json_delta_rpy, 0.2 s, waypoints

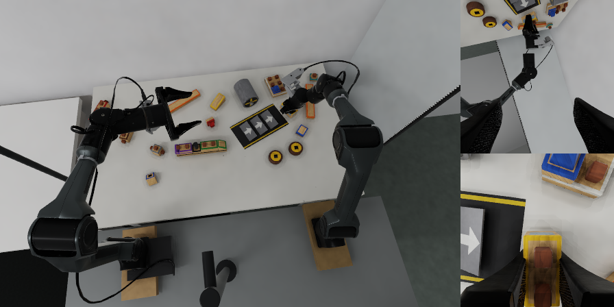R 471 -272 27, 18 18 -97, 55 -84 -6, 31. L 333 77 308, 31 -90 -32, 94 23 27, 81. Camera -46 -5 908, 37 -2 -93, -9 -100 -2

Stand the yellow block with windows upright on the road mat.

{"right": {"position": {"x": 5.0, "y": -11.3, "z": -6.9}, "rotation": {"roll": -2.5, "pitch": -1.7, "yaw": -0.5}, "grip": 0.00}, "left": {"position": {"x": 0.2, "y": 0.0, "z": 0.0}, "rotation": {"roll": 0.0, "pitch": -0.1, "yaw": 0.0}}}
